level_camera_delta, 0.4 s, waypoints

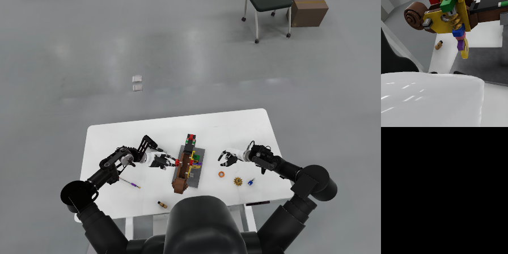R 127 1033 384, -82 45 -35, -18 37 91, 26, tips -57 133 184, -65 177 196, -55 135 143, -77 133 138, -98 136 136. L -96 1012 379, 94 11 -31, 15 70 70, 38, tips 27 130 193, 32 185 203, 30 137 150, 52 135 148, 72 138 148. Camera 1229, -2 87 50, 100 2 0

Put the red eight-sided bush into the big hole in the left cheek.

R500500500500500500504t500501500i500499500 L511499498500501500462t500500500
